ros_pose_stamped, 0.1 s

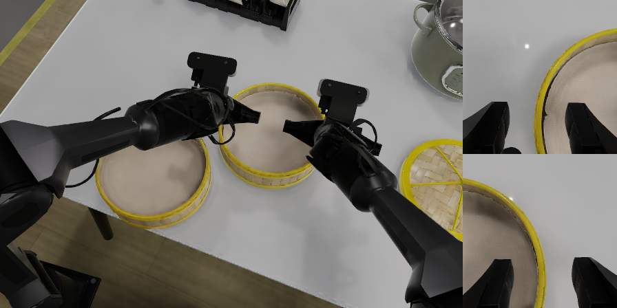R 416 -77 97, 62 1 -79, 3 -100 1, 40. L 406 130 101, 61 4 -79, 6 -100 0, 40. Camera 17 -22 737, 42 14 -90, 32 -95 0
right_pose: {position: {x: 0.4157, y: -0.0770, z: 0.0974}, orientation: {x: -0.945, y: -0.014, z: -0.326, w: 0.001}}
right_gripper: {position: 0.0401}
left_pose: {position: {x: 0.4060, y: 0.1305, z: 0.1012}, orientation: {x: -0.945, y: -0.028, z: -0.326, w: 0.012}}
left_gripper: {position: 0.0402}

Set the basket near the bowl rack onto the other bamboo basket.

right_pose: {position: {x: 0.4157, y: -0.0722, z: 0.0854}, orientation: {x: -0.944, y: -0.020, z: -0.329, w: 0.006}}
left_pose: {position: {x: 0.4071, y: 0.1267, z: 0.0863}, orientation: {x: -0.945, y: -0.025, z: -0.325, w: 0.010}}
left_gripper: {position: 0.0409}
